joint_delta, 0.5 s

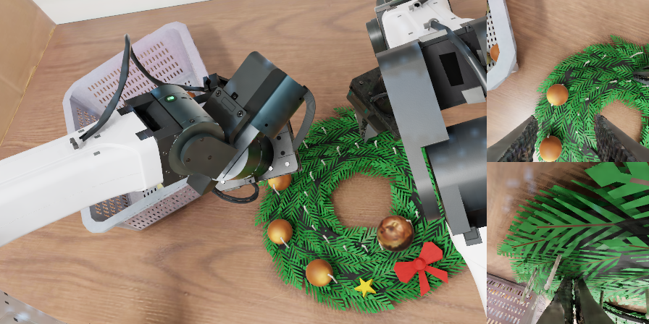R joints 19 134 99 -49 -32 64, 409 -23 31, -8 52 -85, -71 -63 -32, 0. L joints -39 95 68 -47 -25 -54, 313 78 139, 46 16 -87, 30 -95 -2, 46. Camera -2 -201 699, 43 44 -79, 21 -90 -39

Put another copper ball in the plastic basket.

R502510492500521500500 L510603432626454489501
